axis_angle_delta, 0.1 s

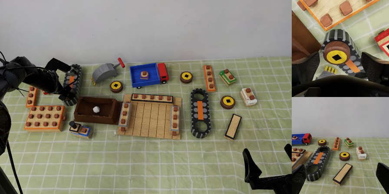R 184 -275 181, 97 11 -20, 11 -99 0, 100. L 464 349 59, 29 -18 -94, 52 86 0, 79. Camera 13 -3 711, 54 5 -84, 1 -100 -5

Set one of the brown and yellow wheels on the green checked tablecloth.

left position: 0.1 -0.4 -0.7; rotation: 0.44 -0.35 -0.83 0.6; gripper: 7.8
